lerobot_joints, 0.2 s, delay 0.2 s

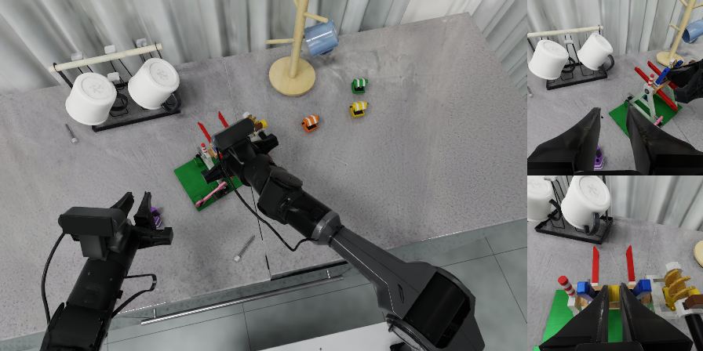R joints 34 113 -95 -41 21 50, 494 7 142, 80 32 -51, 37 -93 -1, 10. L joints -23 69 -55 18 13 -24, 371 176 214, 88 -24 -41, -26 -97 0, 25. Camera 141 -2 759, 39 -7 -92, -20 -98 -1
{"right_j1.pos": 34.1, "right_j2.pos": 112.7, "right_j3.pos": -94.8, "right_j4.pos": -41.3, "right_j5.pos": 20.9, "right_j6.pos": 49.9, "right_grip.pos": 10, "left_j1.pos": -23.1, "left_j2.pos": 69.4, "left_j3.pos": -55.5, "left_j4.pos": 18.5, "left_j5.pos": 12.9, "left_j6.pos": -24.2, "left_grip.pos": 25}

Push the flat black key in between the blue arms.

{"right_j1.pos": 34.1, "right_j2.pos": 113.2, "right_j3.pos": -93.9, "right_j4.pos": -42.7, "right_j5.pos": 20.7, "right_j6.pos": 51.4, "right_grip.pos": 0, "left_j1.pos": -23.1, "left_j2.pos": 69.4, "left_j3.pos": -55.5, "left_j4.pos": 18.5, "left_j5.pos": 12.9, "left_j6.pos": -24.2, "left_grip.pos": 26}
